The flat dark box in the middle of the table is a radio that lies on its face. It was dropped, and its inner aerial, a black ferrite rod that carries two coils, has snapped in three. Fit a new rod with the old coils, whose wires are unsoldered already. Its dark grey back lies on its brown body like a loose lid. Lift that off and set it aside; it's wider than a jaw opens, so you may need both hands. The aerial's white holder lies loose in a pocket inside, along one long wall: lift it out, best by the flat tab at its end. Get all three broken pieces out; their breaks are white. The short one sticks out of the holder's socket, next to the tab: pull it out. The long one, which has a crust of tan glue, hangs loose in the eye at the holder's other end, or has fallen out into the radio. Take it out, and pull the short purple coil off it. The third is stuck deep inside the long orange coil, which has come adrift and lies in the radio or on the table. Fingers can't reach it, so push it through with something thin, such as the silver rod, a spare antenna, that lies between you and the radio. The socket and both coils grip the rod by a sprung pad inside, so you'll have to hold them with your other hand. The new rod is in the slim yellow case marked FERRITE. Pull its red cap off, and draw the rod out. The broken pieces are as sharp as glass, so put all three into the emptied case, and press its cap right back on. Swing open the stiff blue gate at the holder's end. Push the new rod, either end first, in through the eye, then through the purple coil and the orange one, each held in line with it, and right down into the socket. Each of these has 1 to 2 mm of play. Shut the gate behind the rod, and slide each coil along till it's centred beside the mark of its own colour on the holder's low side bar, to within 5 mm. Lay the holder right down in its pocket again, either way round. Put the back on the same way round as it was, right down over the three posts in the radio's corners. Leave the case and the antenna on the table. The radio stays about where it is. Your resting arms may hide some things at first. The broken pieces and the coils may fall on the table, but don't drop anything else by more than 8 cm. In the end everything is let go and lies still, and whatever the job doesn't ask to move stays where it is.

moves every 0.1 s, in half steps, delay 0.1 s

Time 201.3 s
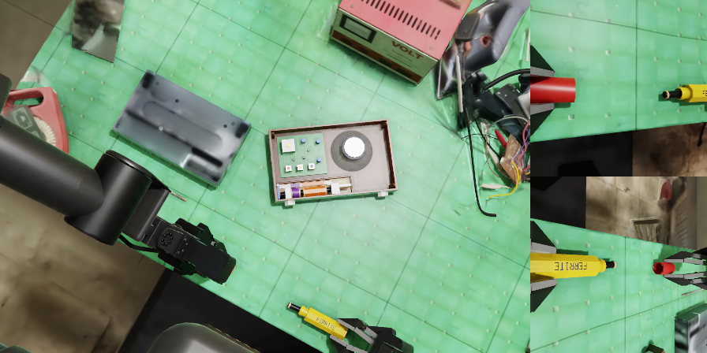C581 R533762220430561536546500589025e594662154 L480763249543587477453499412025e404652287

R503496501 L608490438499500498490
L599500436
L578512451499500498490e558554481
L546514471e533540481
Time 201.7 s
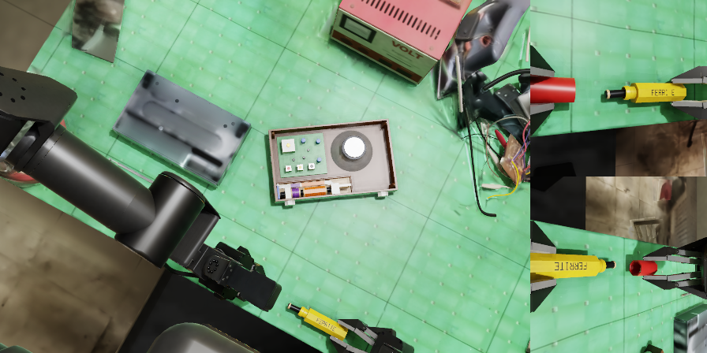C581 R533762220430561536546500589025e594661154 L498762239544587477454500411025e417660287

L531506478
L513504490
L505502497
hold
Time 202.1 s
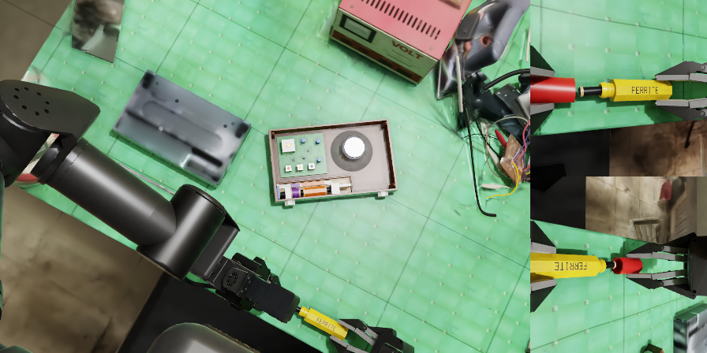C581 R534762220430561536546500589025e594661154 L504763235544587476454499411025e422665285

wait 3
L508500498
L513502495502500499490
L520500491
L521498488
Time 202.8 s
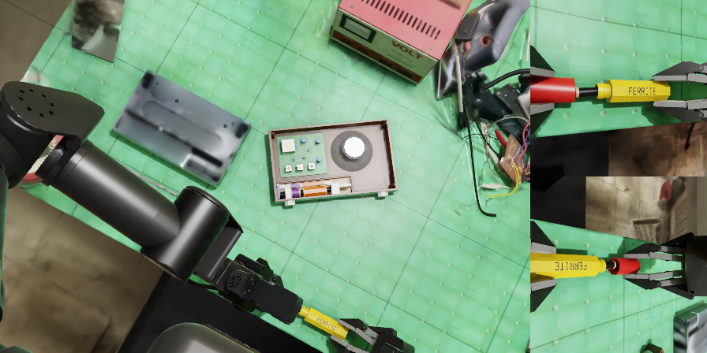C581 R534761220430561536546500589025e594661154 L505764235544587477454500411025e423666284

L524494489
L522496490
L518498492
L514498492
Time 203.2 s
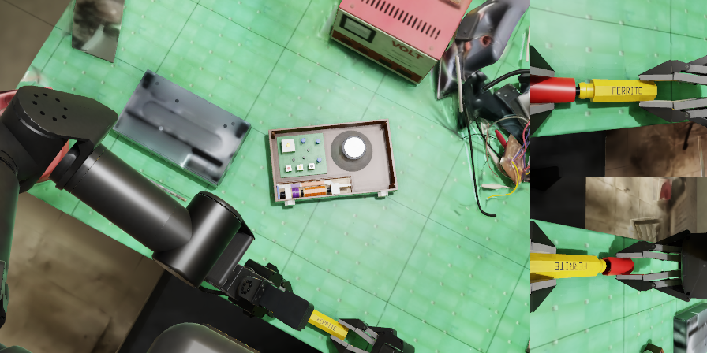C581 R534761220430561536546500589025e594661154 L509763232544587477454500411025e427668284

L514500492
L515500494
L515500494
L517498493
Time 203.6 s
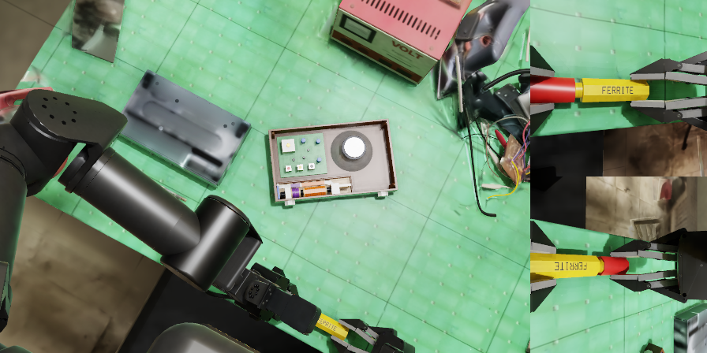C581 R534762220430561536546500589025e594661154 L512763231544587477454500411025e429669283

L512498493
L505500497
hold
hold
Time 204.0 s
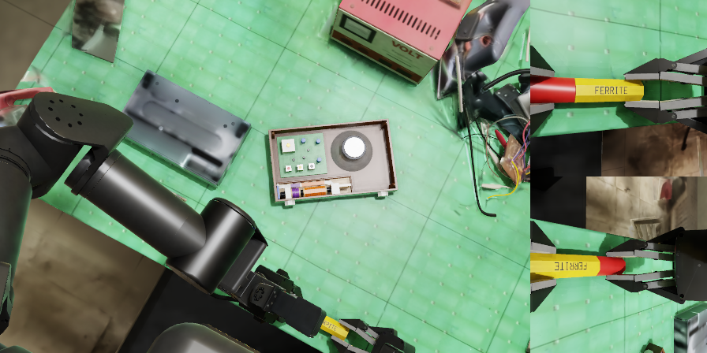C581 R534762220430561536546500589025e594661154 L513763230544587477454500411025e431669282

hold
R499504498 L502502499
R499508498 L502506499
R497506499500500500514 L502504499499500498514
R497502499500500500514 L501502497499500498514
R496500498500500500512 L499500498500500500512
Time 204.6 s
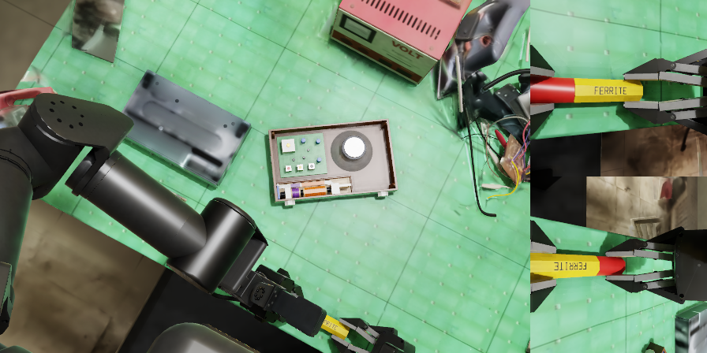C581 R534762220430561537546500589030e594662154 L514764230545587477454500411030e431670282

R502504496 L496502500
R503504494
R503504494
R501504495
R506478494 L495476503
R509454495 L491450505
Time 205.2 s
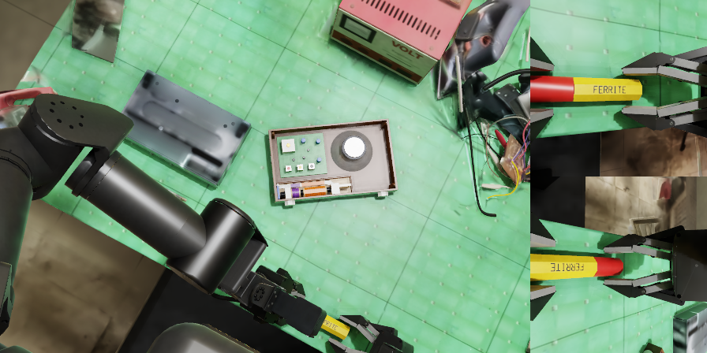C581 R533761220430561537546500589038e594661154 L513763230544587477454500411037e430669283

R501450511500504500500 L480446530
R494456529499506498500 L467458551
R475474553499512498500 L438482584502500503511
R463488576498518497500 L421494603503500505511
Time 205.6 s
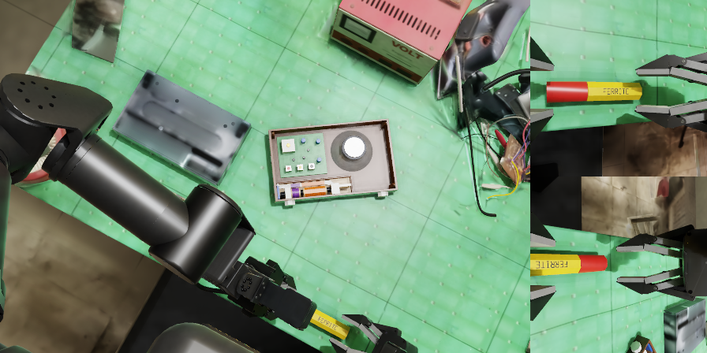C581 R533754223432563538550501587038e597657152 L508754235544587476453499412039e423663286

R451492583497520499500 L410502616506498506515e404442506
R449490584499518498500 L411502613506498506510e406446496
R453494582498518497500 L410502612504496507513
R450492586499518498500 L411502613505496504509
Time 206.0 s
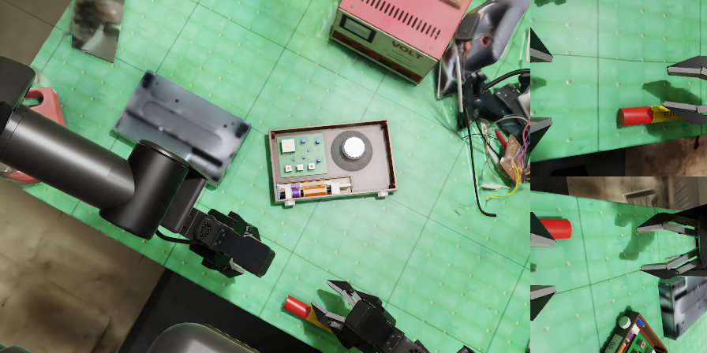C581 R525753238440566546562502579038e594663157 L491754255541588477452499412055e406651288

R452492585499520498500e463552535 L410502616506496506513
R452492585499520498500e456554536 L406504614504498507509
R449492580497520499494 L410502616505498504513
R449494580497520499494 L407502615506496506509e453476474
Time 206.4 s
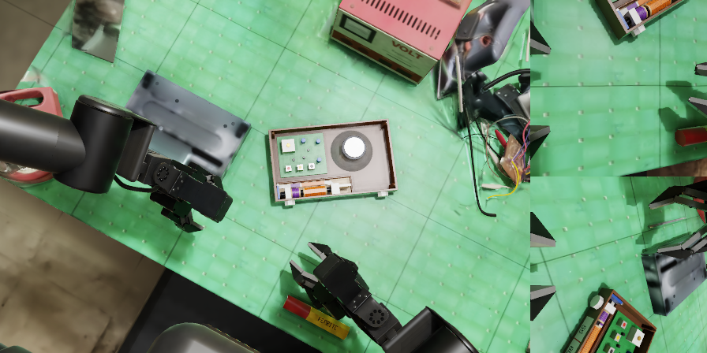C581 R516753255449568552573502569037e587673165 L473755276538590478452499412069e394642285

R451494583499518498487 L406502614506496506512e461484476
R454494584498518497490 L409502610503496505508
R454494584496520498485 L406504609504498507505
R452492585497520499489 L410502612506498506500
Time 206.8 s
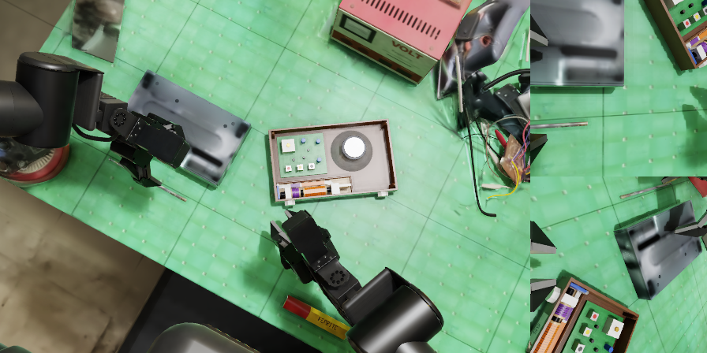C581 R506753271459571557582501557023e576682176 L455755298535592480453499412081e387639282

R454494584497520499487 L411500613506498506500
R454494584496520498492 L409500614506498506500
R453494582498520497489 L412500612505498504500
R451494583499520498494 L413502610503498505500
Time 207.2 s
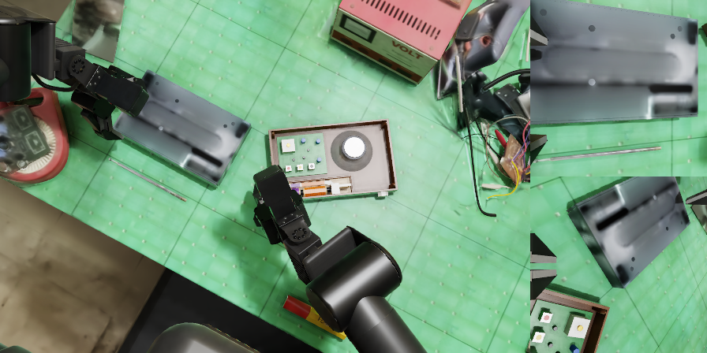C581 R497753287470573561590500544004e561687188 L437755320532593482453500412081e389639283

R471498549497510499500 L446504563
R489496518 L482504522e505516497
R504500502 Le496510493
hold
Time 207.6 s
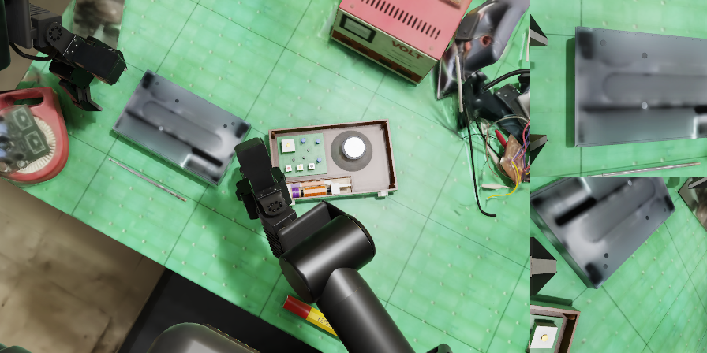C581 R492752296474574562592500539000e552688195 L429755330530594484453500412081e393643285

L493502500
L494500501
hold
hold
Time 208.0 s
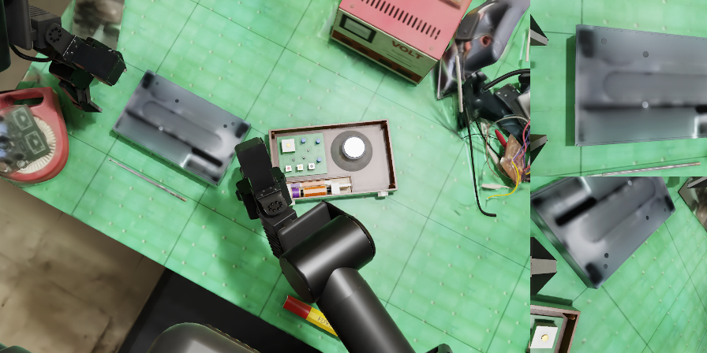C581 R493752296474574562592500539000e552688195 L428756330530594483453499412081e393644284

hold
hold
hold
R492526502500502500500 L508528498500502500500
R486552503 L518556495500504500500
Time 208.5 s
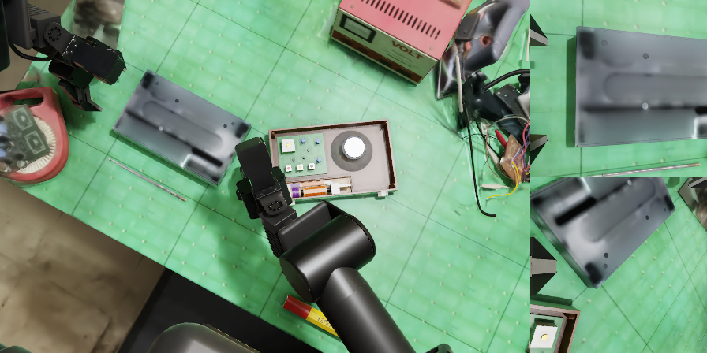C581 R493753296474574562592500538000e552688196 L428756331530594484453500412081e393645284

R478554499 L525556488
R477542500 L523542484
R474518503 L523522487
R475504505 L524508486
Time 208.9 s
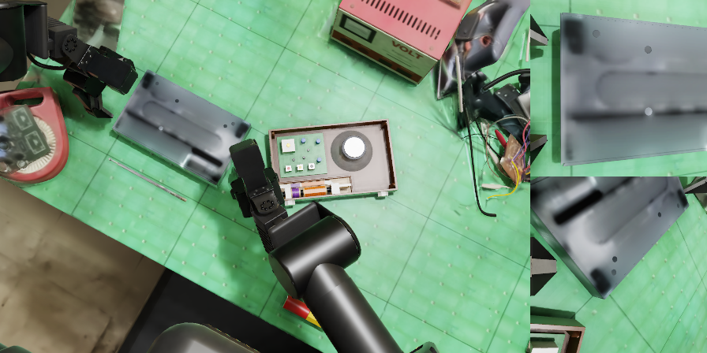C581 R489762297475574562593500538000e547688198 L431765329530594483452500412081e399651285

R477496504e496494516 L528500489
R478492501e502494515 L527498494
R482492501 L522498494
R483492498 L522496494
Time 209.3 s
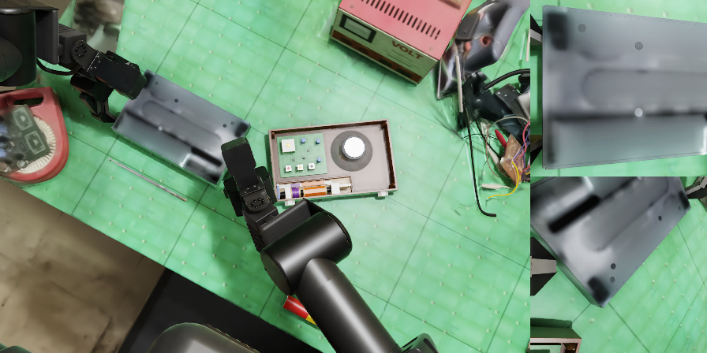C581 R487762298476575562593499537000e546688200 L433766328528595484453499412082e399650285

R481492499 L522496494500504496500
R482492501 L523496496500504496500
R482492501 L523498496
R484492500 L522498494
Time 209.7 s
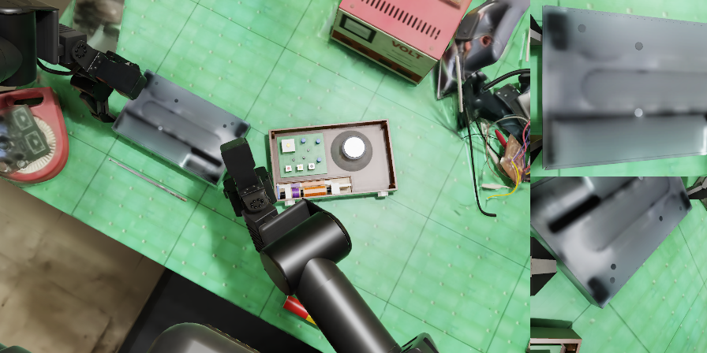C581 R487762297477575562593499537000e546688200 L433766328528595484452499412082e399650285

R484492500 L522498494
R482492501 L522498494
R484492500 L522498494
R484492500 L522498494
R484492500 L522498494
R484492500 L522498494
R484492500 L522498494
R482482501 L524488493
R480474502 L526480492
R481452504 L524458493
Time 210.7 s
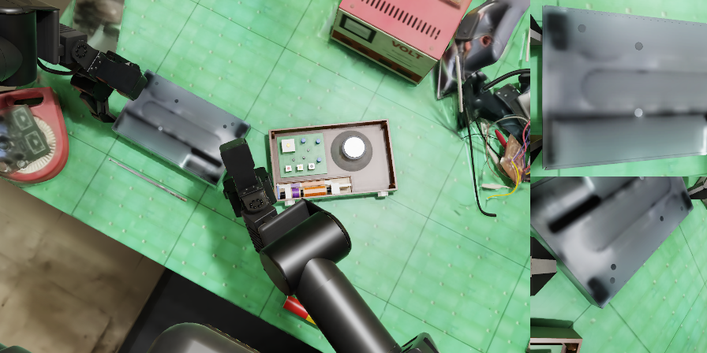C581 R487762297477576561593498537000e546688200 L433765328527595484452499412082e398649285

R481436504501500506500 L525442495499502494500
R482428505 L526434497499502494500
R484428504e520490511 L526436497499502494500
R484452504e515492514 L527458498499502494500
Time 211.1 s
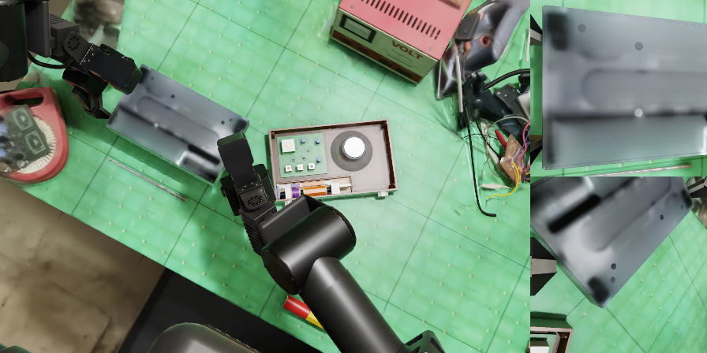C581 R487752297477576561593499536000e548687200 L433755327527595483453498412082e392642284

R483476507 L525482499499502494500
R482490501 L525494495499502494500
R481490499 L525494495499502494500
R481490499 L524494493499502494500
R481490499 L524494493499502494500
R481490499 L525494495499502494500
R481490499 L525496495499504494500
R481490499 L525496495499504494500
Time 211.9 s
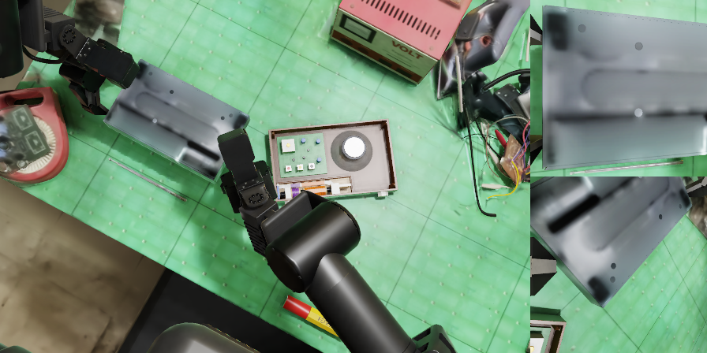C581 R487749298477575562593499536000e551686201 L433752328528595483453498412082e390640284

R481490499 L524496493
R481490499 L524496493
R481490499 L524496493
R481490499 L524496493
R518490499501490502500 L554494478500494496500
R556490500501482502500 L583494464500486496500
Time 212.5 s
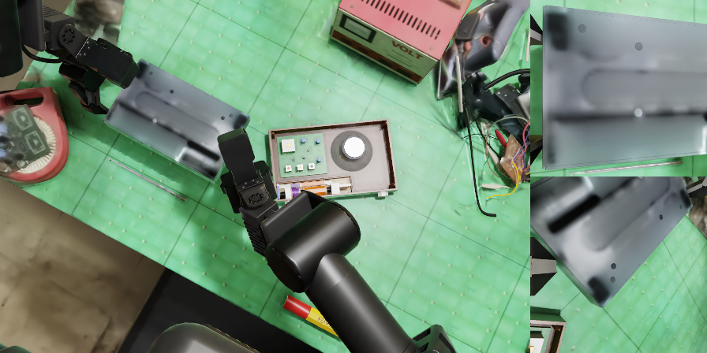C581 R488748297476575561593499537000e552686201 L434752327528595484454498411083e390640284

R577490502501478502500 L603488455498486492500
R573488502502478503500 L602486458498486492500
R571488503502478503500 L602484460500484493500
R571490503502478503500 L603484459500484493500
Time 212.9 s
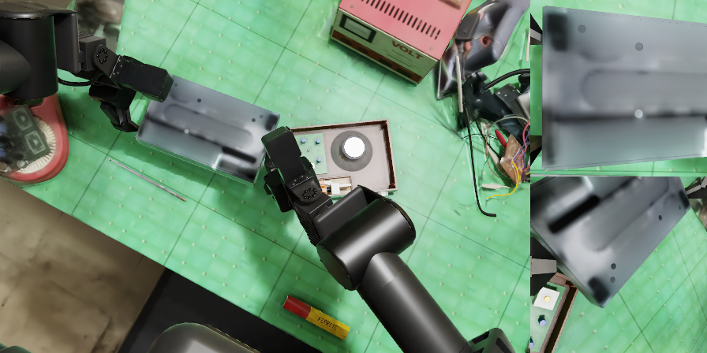C581 R505748298468576557587499549000e567680201 L448753320529595488467498406083e389639284

R570492501501478502500 L605484458498486492500
R569494500501480502500 L608486459499486491500
R569494500501480502500 L606486460500486493500
R566496499501478502500 L606486456499486494500e533530509
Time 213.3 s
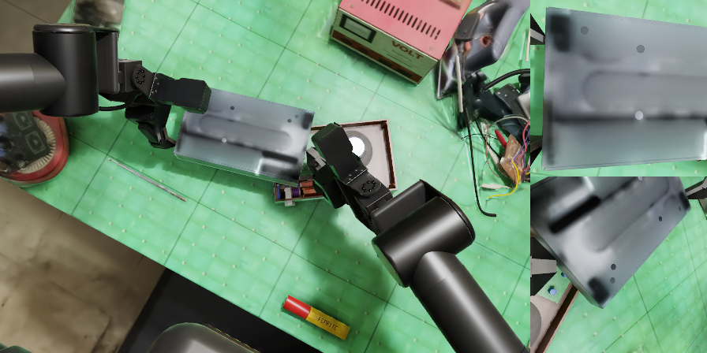C581 R523748298461576552579499561000e579673200 L463752313531595492481499402083e393641285

R565496502501478502500 L607486457500486493500e537536509
R565496502499478503500 L609488456500484493500
R560498500500478504500 L605488458499486494500
R558500501502480503500 L605486463500488493500
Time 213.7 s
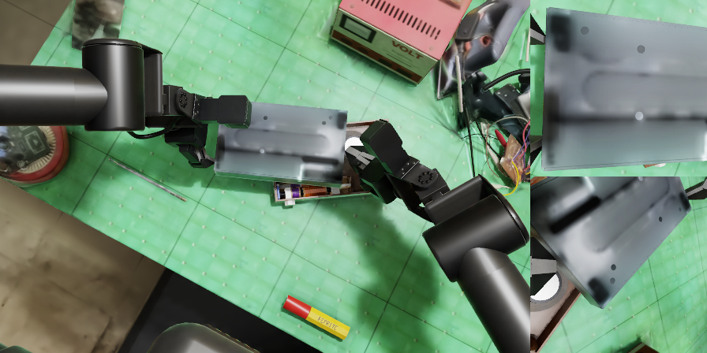C581 R541747299454576546570499571000e586667200 L479752305532595497494498400083e400647287

R555506499499480503500 L600488466502486492500
R552508498499480503500 L598490467500486493500
R547508501499480503500 L594492471500486493500
R545508502499482503500 L590492476501486495500e554550490
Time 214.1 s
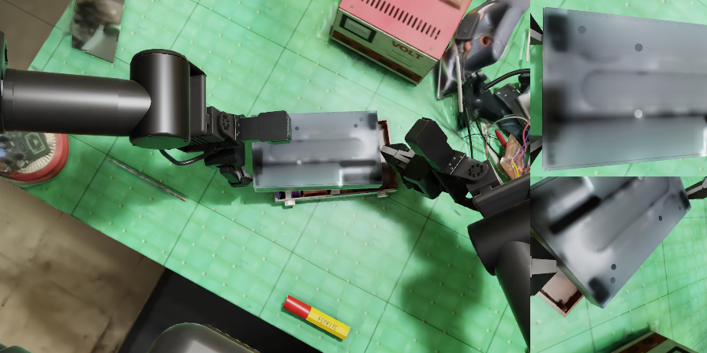C581 R556748300449576540561499579000e587664202 L495752297533595500506498400083e409654288

R516504500501488502500 L562490488501492495500e532534491
R490502499501494502500 L536490495500498493500
R474500499500494504500 L518492503
R474498499500494504500 L519490505501500495500
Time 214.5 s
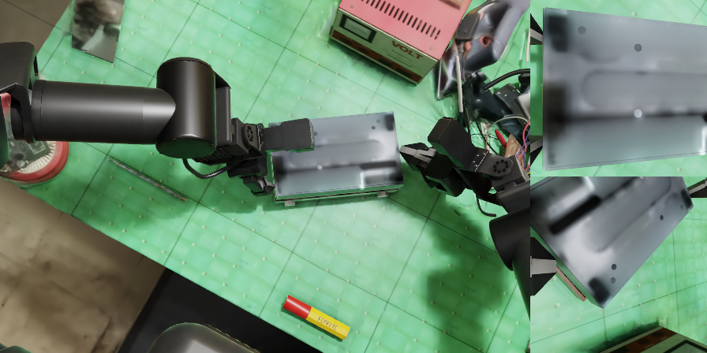C581 R563749300447576538557499582000e586663205 L502752294533595502510498401083e415659287

R474498499 L519490505501500495500
R474498499 L519490505501500495500
R474498499 L519490505501500495500
R476498498 L519490505501500495500
R476498498 L521490504501500495500
R476498498 L521490504501500495500
R474498499 L518490503501500495500
R474498499 L518488503501500495500
R476498498 L519488505501500495500
R476504498501496502500 L519496505503500494500
R476510498 L519502505503500494500
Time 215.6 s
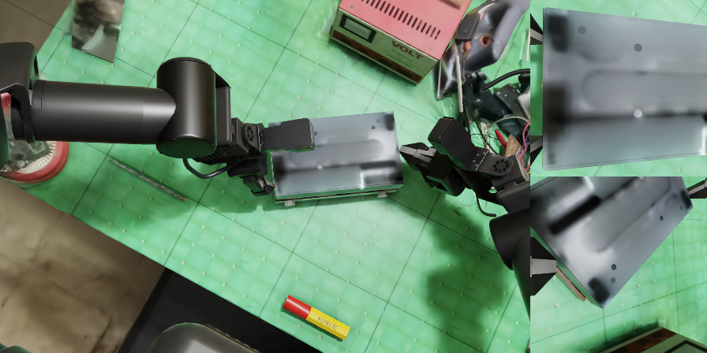C581 R563749300447576538557499582000e586663206 L502752295533594502510499401083e415659287

R473514497501496502500 L518506503503500494500
R474518494 L518508503503500494500
R474512494502494503500 L519500501501500495500
R474512494502494503500 L519500501
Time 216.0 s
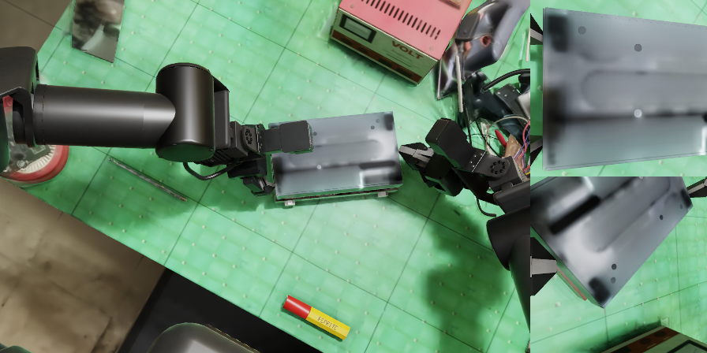C581 R563751300448576539557497582000e585664206 L502755295534594504511500401083e415660286

R475514496 L520502502
R474512494 L520500502
R474512494 L520500502
R475514496 L520504502501500495500
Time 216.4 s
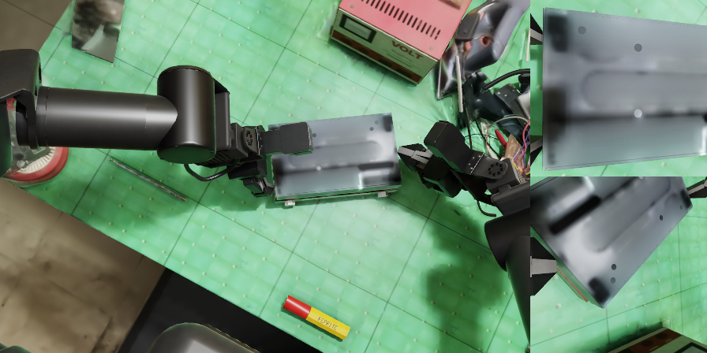C581 R563753300448576539557497582000e583665207 L502757295533594503511500401083e415661286

R474512494 L520500502501500495500
R474510492 L519496501
R474508492 L519492501
R474508492 L519492501
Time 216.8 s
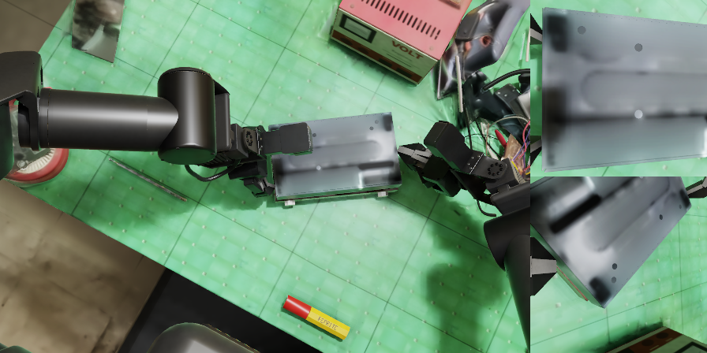C581 R563754301448575540557496582000e582665208 L502758295534594504511500401083e416661286

R474508492 L519492501
R474508492 L519492501
R474506492 L519492501
R474506492 L519492501
R474506492 L519492501
R474506492 L519492501
R474506492 L519492501
R474506492 L519492501
R474506492 L519492501
R474506492 L519492501
R473506490 L519492501
R473506490 L518492499
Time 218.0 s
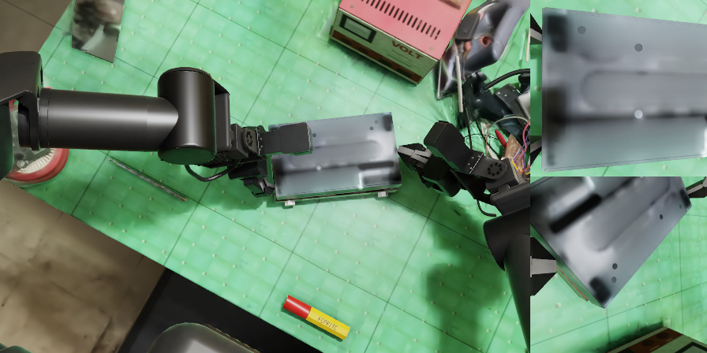C581 R563754301448575540557496582000e582665208 L502758295534594504511500401083e416661286

R474506487 L518492499500502496500
R474506487 L518492499500504496500
R474506487 L518490499501502495500
R475504489 L518490499501502495500
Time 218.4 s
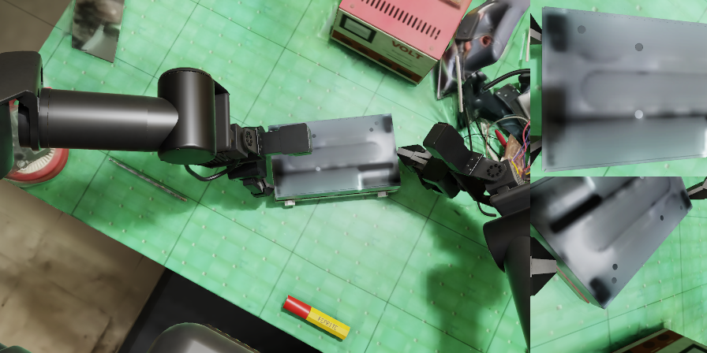C581 R563754300448576539557496582000e583665207 L502759295534594503510500400083e416661286

R473506490 L519490501501502495500
R474508492 L518490503
R475510493 L517490502
R474510494 L517490502
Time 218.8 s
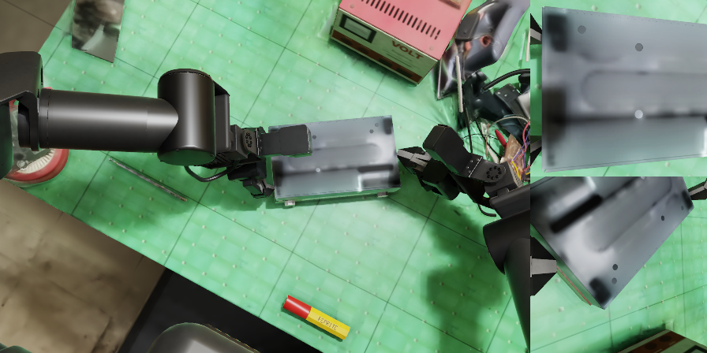C581 R563755299448576539557497582000e583666207 L502759295534594503509500400083e416661286

R474510494 L518490503
R474510494 L518490503
R474508494 L518490503
R474506494 L518490503
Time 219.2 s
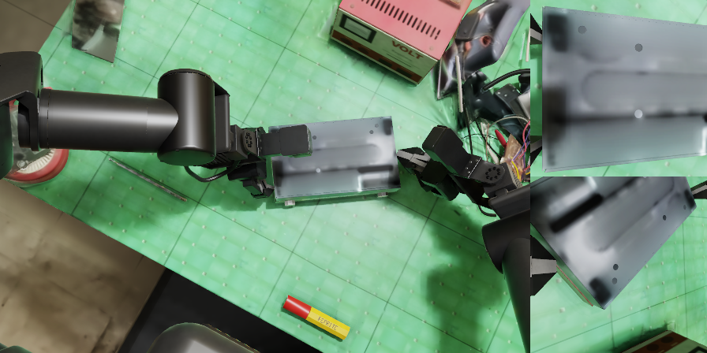C581 R563756299448576539557496582000e582666207 L502759294534594503509500400083e416661286

R474506494 L518490503
R474504494 L518490503
R474504494 L518490503
R474504494 L518490503
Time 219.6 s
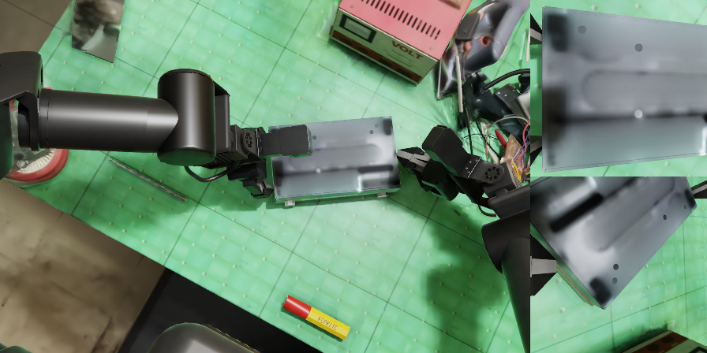C581 R563756300448576539557497582000e581666208 L502759294534594503509500400083e415661286

R474504494 L518490503
R474504494 L518490503
R474504494 L518490503
R474504494 L518490503
R474504494 L518490503
R474504494 L518490503
R474504494 L518490503
R484502496 L513492502
R492502498 L507496500
R502500499 L500496500
R513496502 L494498501
R520482502 L484496500
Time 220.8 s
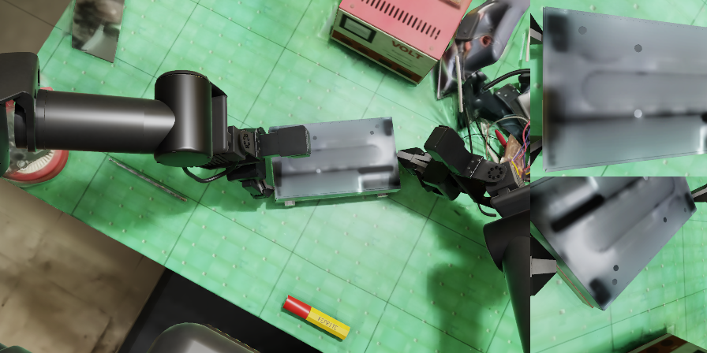C581 R563756299446575538555498584000e581666209 L502758294536593503509500400083e414661286

R528470505 L471494498
R530446497499502498524 L467468498
R528426489499502498524 L469444499
R518420476502502499540 L466434497
